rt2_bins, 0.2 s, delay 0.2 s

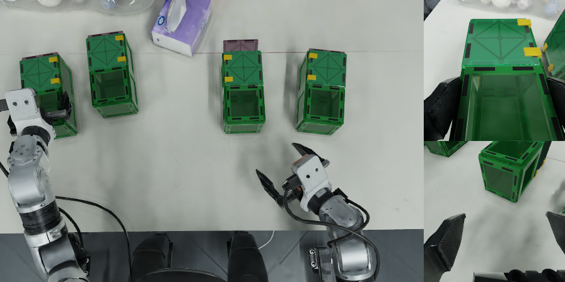R 280 -143 80, 69 58 -44, 63 -78 -5, 85. L 384 328 80, 84 18 -51, 21 -98 0, 82. Camera 123 -20 860, 24 1 -97, 4 -100 0

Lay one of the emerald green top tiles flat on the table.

0 128 128 128 128 128 128 0 128 127 128 127 128 128 58
